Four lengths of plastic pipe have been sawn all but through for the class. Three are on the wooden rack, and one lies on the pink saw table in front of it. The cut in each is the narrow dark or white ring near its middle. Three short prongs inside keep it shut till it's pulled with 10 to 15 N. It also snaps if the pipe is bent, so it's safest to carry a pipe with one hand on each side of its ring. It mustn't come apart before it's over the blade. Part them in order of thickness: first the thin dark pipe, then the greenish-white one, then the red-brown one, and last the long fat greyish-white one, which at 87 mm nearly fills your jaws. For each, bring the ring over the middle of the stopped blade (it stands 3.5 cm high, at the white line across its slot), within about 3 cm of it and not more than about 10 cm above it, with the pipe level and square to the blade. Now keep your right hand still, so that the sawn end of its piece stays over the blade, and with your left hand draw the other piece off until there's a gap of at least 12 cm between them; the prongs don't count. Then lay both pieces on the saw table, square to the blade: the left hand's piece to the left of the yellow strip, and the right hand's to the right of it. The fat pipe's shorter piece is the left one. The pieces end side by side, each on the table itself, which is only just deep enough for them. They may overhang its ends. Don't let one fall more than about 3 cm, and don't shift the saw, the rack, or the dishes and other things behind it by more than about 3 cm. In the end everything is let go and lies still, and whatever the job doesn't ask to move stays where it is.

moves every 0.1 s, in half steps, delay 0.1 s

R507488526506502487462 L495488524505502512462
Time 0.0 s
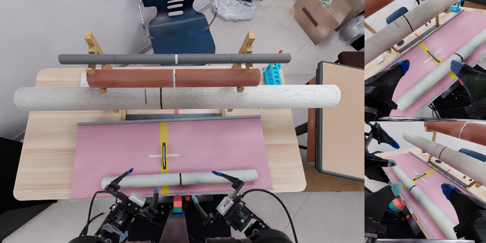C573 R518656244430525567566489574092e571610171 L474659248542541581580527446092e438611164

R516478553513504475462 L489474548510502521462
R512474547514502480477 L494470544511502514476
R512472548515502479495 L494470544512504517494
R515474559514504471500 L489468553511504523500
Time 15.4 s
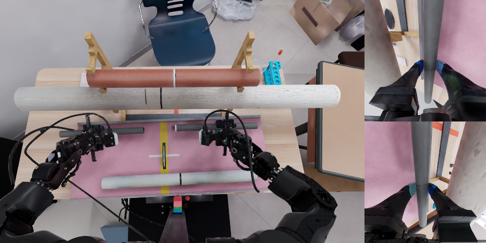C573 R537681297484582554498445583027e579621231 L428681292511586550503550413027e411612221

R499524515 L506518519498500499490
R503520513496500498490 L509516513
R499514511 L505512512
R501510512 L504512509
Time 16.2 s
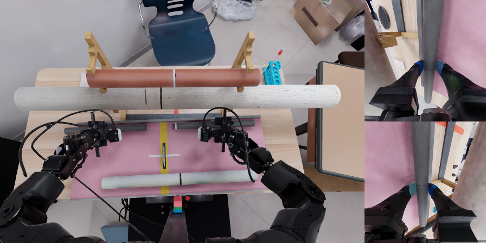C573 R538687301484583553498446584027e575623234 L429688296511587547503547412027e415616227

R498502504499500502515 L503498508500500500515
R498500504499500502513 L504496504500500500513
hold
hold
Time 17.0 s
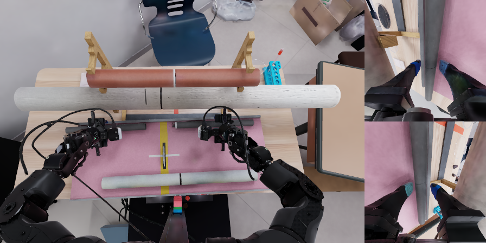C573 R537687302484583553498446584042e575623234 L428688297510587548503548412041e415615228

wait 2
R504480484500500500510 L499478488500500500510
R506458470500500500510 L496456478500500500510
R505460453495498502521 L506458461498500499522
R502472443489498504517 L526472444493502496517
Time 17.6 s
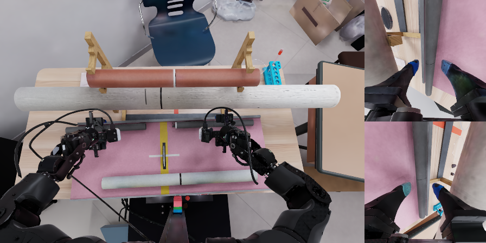C573 R538683298484584552498447585055e578621232 L429682294510588547504547412054e413612225

R500480442487498503508 L538482438489504495509
R500478442489498504500 L536480442489502495500
R501478440489498504500 L532480440491502496500
R503480441487496503500 L531480442491502496500
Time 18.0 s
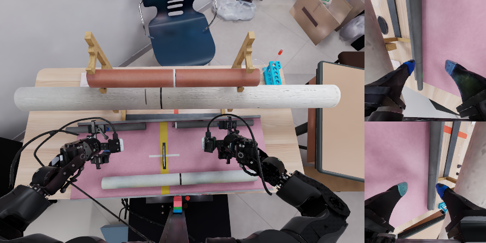C573 R538678287481588544498455589067e584617227 L436678282514591540504540408067e409607219

R500480442487496504500 L531480442491502496500
R503478441489498504500 L533480443491502496500
R503480441489498504500e522460482 L533482443491502496500
R501484440487498504500e519462485 L535486444489500495500
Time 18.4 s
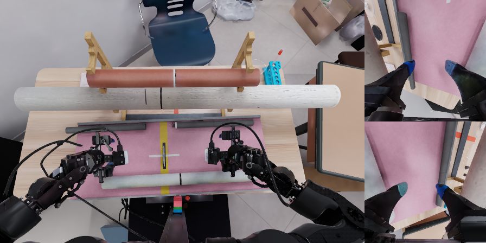C573 R539675274478591535498463593067e588611222 L442674271518593533504533406067e407602215

R503486441485498504500 L538490438487500494500
R501488449487498503500 L537494445489502495500
R502496447485498504500 L539500446487502496500
R501504445482498504500 L540504446487500496500
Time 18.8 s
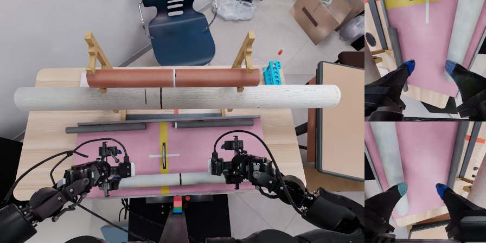C573 R539672264475593526498472596067e591605219 L450672260522594525504525403067e406599213

R501504449485498504500 L539506450487500494500
R500502469490498502500 L524506470491500496500
R499504475492498503500 L520508479493500496500
R499508475492498503500 L522510478493500496500
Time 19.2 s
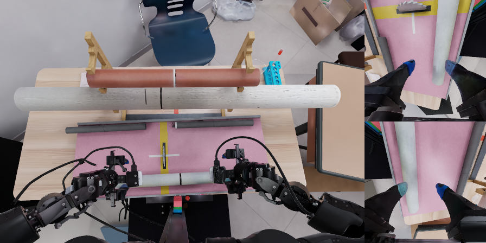C573 R540673256473595518497481598067e592602217 L456673252525595518504518402067e406600213

R503508472490498502500 L523510476493500496500
R502506479492498503500 L517508479495500497500
R502506483493500501500 L513508484495498497500
R501506485493500501500 L512508486
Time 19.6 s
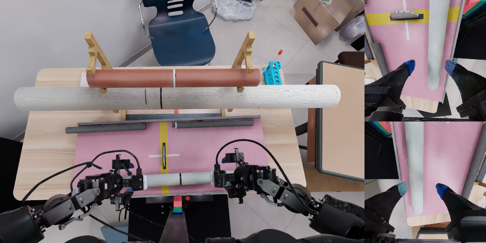C573 R539674252471595512496486599067e592601216 L460675248527595514503514401067e407602214

R502504487 L511506487496498500500
R502504487496500500500 L509506487
R503504486495500502500 L510506489496500498500
R502504487 L508506488
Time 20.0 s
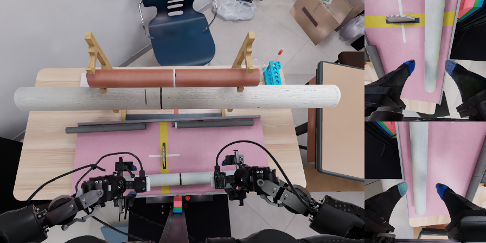C573 R539675250470595509496489599067e593601216 L463676246528595512504511401067e407604214

R504504493 L503504495
R502502496 L499502497
hold
hold
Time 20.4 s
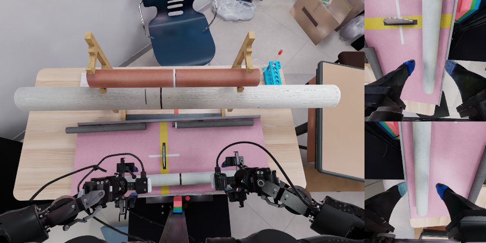C573 R540675249470595508496491599067e592601216 L463676245528595511504510401067e408605214

R495520497 L504518497
R490536497 L510532498
R487538496497500501500 L508534497496498500500
R490530497 L504528500
R493524501 L502524501
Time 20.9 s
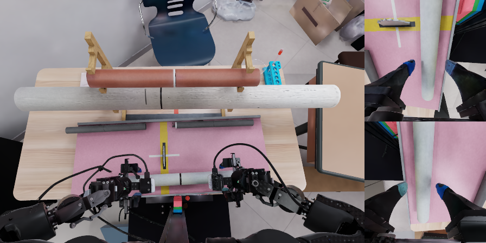C573 R538681248470595507496492600067e591605217 L466681245529595510504510401067e409609215

R493520501 L504522502
R495518502 L502518501e507522490
R495516502 L502516501e508520488
R496516500 L501516503
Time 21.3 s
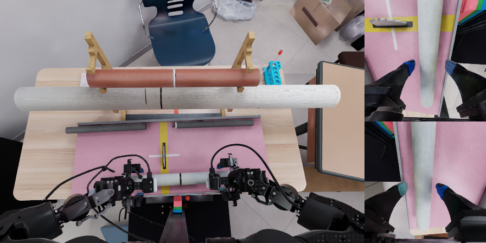C573 R537685248470595507496492600067e590608218 L467684245529595510504509400067e410612215

R494514499 L501518503
R496512500 L500514504
R496506503500500500460e495514493 L499508502500500500460
R499502502500500500460e497510492 L497504501500500500460
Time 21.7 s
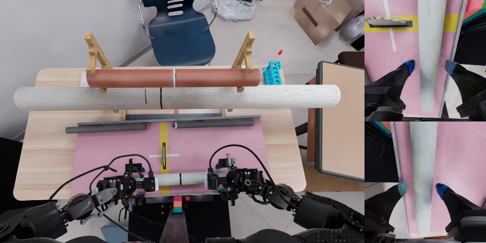C573 R536688248470595506496492600060e589610218 L468687245529595510504509401060e412615215

R501500503501500498460 L497502501500500500460
R502502501501500498460 L498502499500500500460
R500502500501500498460 L498502499500500500460
R502502501501500498460 L498502499500500500460
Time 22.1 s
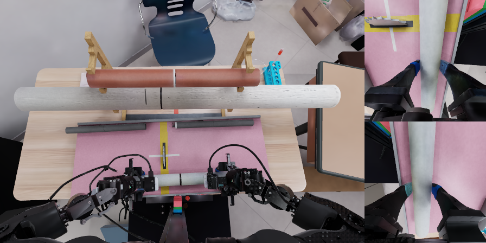C573 R536688248470595507496492600042e589611218 L468687246529595510504509401042e412615215

hold
hold
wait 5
R501476503504500500490 L499478502504500502490
R501452503509500500490 L499454502508500502490
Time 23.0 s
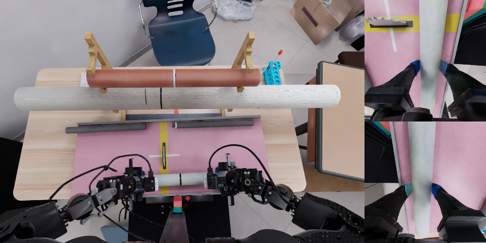C573 R536687248470595507496492600042e589611217 L468686245529595510504510401042e411614215

R488448523520498501490 L489450521520500501490
R477456542529498501490 L479458541529500501490
R472464551530500502490 L472466551530500502490
R470466555529500501490 L470468555529498501490
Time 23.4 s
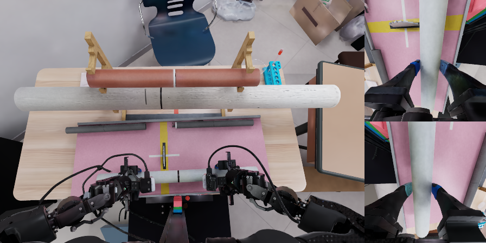C573 R533679252470593519496479598042e590609217 L465679250529593523504522403042e409609213

R470472559527500500490 L469474558526498502490
R473478558524500501490 L469478556523498503490
R478482549519500503490 L478482549520500501490
R480486539513500502490 L482488540513500500490
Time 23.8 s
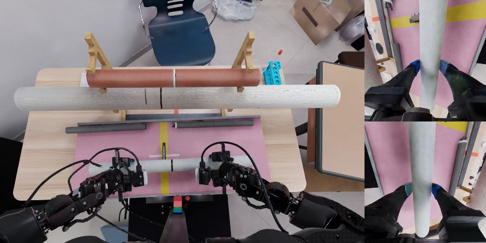C573 R528675262470589533496464593042e588613219 L460675259528589537504537407042e407604212

R485488535511500501490 L484490537511500501490
R485490530511500501490 L486490533511500501490
R488490528508500502490 L488490528509500500490
R490492524506500501490 L490490524508498502490
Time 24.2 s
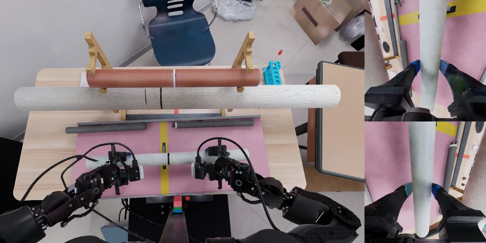C573 R525674267469587538496459591042e586616221 L457674264528587541504542409042e407603212

R491492522506500501490 L491490522506500501490
R490492520508500502490 L491492522506500501490
R492490521508500502490 L492492525509500500490
R493492519506500501490 L494492521507500499490
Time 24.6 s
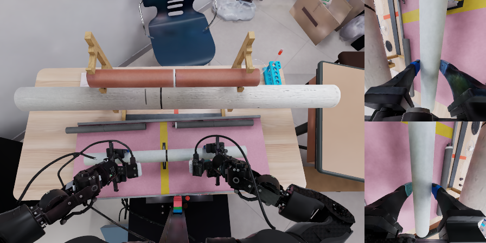C573 R523674270469586540496457590042e585617223 L455673267528586544504544411042e407603213

R495492515 L495492515
R497492510 L496492512
R498492508 L499492511
R498492508 L499492511
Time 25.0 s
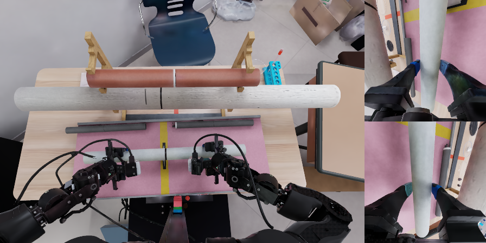C573 R523674271469586541496456590042e584618223 L455673268528585545504545411042e407603213

R498492508 L499492511
R498494508 L499492511
R500496504 L499494506
R501498503 L500496504
L498498504
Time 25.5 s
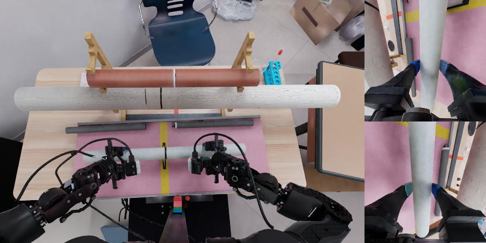C573 R523673272469585542496455589042e584618223 L455673269528585545503546411042e407603213

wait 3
L484500501
L469500500
L441502497
L419504497499496506490
R511504501 L411508498499494511490
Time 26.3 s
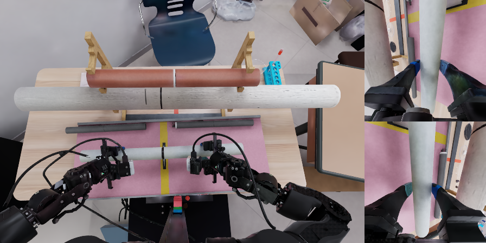C573 R520672272465584542497454589042e584618223 L451671268535582545504547412042e406599211

R522508505501504489490 L397512500499492515490
R532510507502506487490 L378514502499490520490
R522510505500504491490 L393512495498492513490
R487498496 L456508489
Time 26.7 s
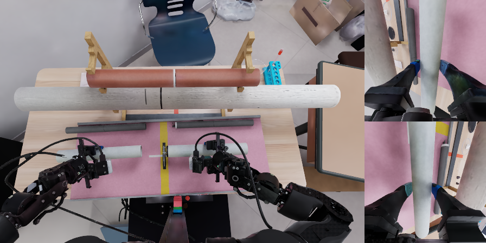C573 R524673273471585543496454589042e584618223 L432671270527584548503549413042e405592209

R487496496 L460510487
R495498497 L459508488
R496498498 L461510489
L469508491
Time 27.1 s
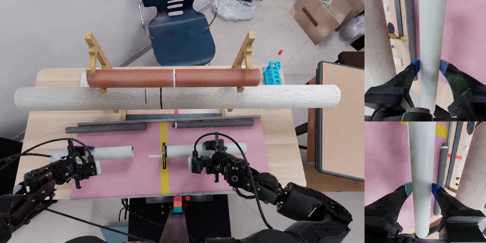C573 R523673273470585543496454589042e584618223 L425671269528583548504549413042e405590209

L474508489
L479508487
L483508489
L483508489
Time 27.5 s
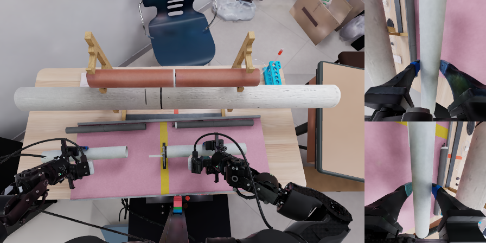C573 R523673272470585543496454589042e584618223 L420671269528583548504549413042e405590209

L483508489
L483508489
L490508488
L496508489
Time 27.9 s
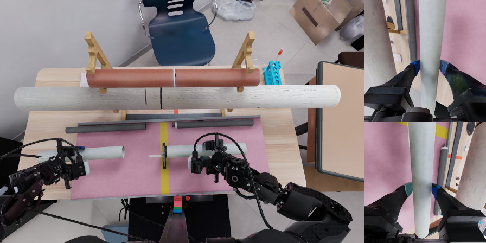C573 R523673272470585543496454589042e584618223 L417671269528583548504549413042e405590209

L501508489
L501508489
L501508489
L501508489
L501506494
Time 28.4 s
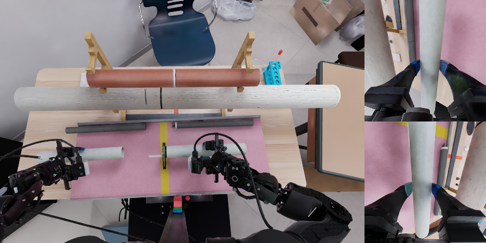C573 R523673272470585543496454589042e584618223 L417672269528584547504548412042e405590208

L499504497
hold
hold
hold
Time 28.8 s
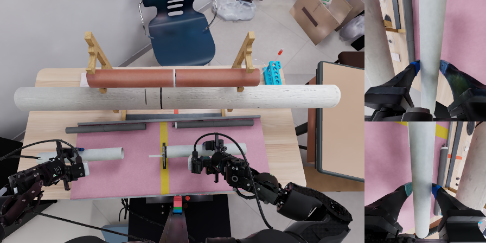C573 R523673272470585543496454589042e584618224 L417672268527584547504547412042e405591209

hold
R517508520 L522508518
R532516539497498501490 L544516538496502498490
R542520546 L551512550500504496490
R544524547498504499490 L544510556503502495490
R536526540496502500490 L534518548
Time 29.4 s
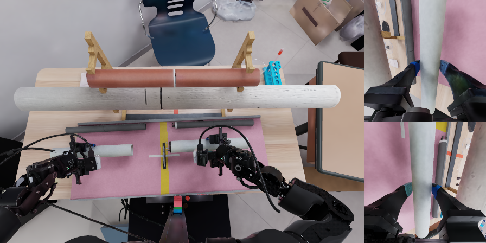C573 R527676278467585541496456590042e584617225 L425676273530585543503544410042e406598211

R534524539 L533516546501500498490
R517514524499500502490 L521506530
R506518514 L508508524
R505524512498500499490e493500519 L503516521500498500490
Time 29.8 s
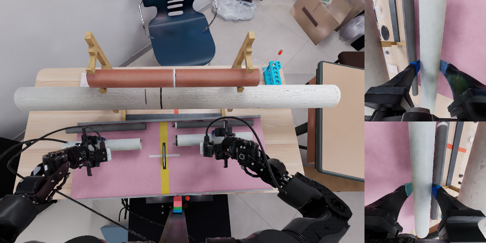C573 R532680284467586539496457590042e583617227 L431680279532585541503543410042e408606215

R504526511496500498490e491502518 L508518520
R503522508 L508512515
R501516507 L505510512500500500490
R502514505498500499490 L505510512
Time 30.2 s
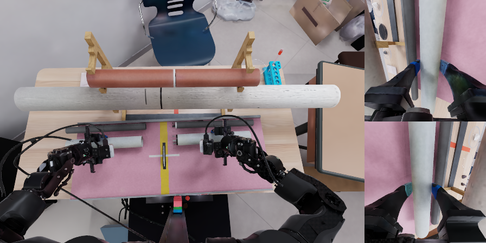C573 R533684286467587538496459591042e582618229 L432684281531586541504542409042e410609217

R501514507 L505508512
R501516507497500501490 L505508512498500499490
R502516505 L505508512
R503510504498500499514 L504504509500500500514
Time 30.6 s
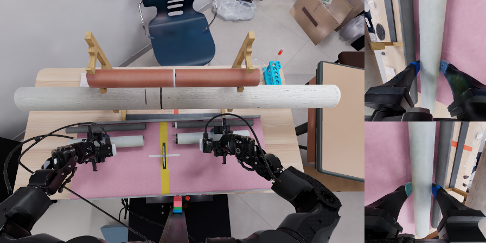C573 R533686287467587537496460592042e581619230 L433686283531586540504541409042e411612219

R502504501500500500512 L501500503500502500512
R500502500500500500510 L502500501500502500510e499494506
R501504498
R502504496 L498498504
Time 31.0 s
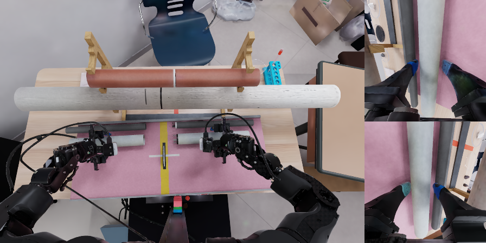C573 R533687288467587536496460592053e580619231 L434687283533586539503540408053e411612220

R501504498 L496498504
R501504498 L496498503
hold
hold
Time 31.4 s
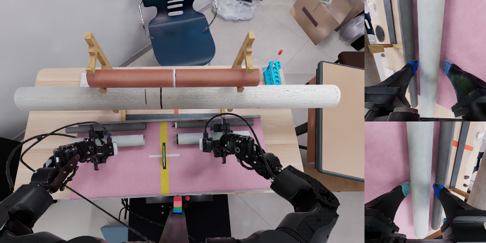C573 R533687288467587536496460592053e580620231 L434687283532586539503540409053e411612220

hold
hold
hold
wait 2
R511472483500500500511 L490470488500500500511
